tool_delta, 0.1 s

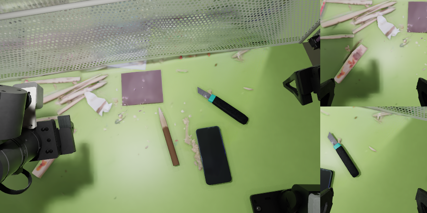R 323 463 211, -15 90 40, 94 0 34, 90. L -229 459 93, -6 90 43, 99 0 13, 90. Camera 708, 0 95 30, 100 0 0

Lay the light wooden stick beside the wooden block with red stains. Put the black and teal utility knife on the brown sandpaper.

R497483514506503490500 L490531510503504494500
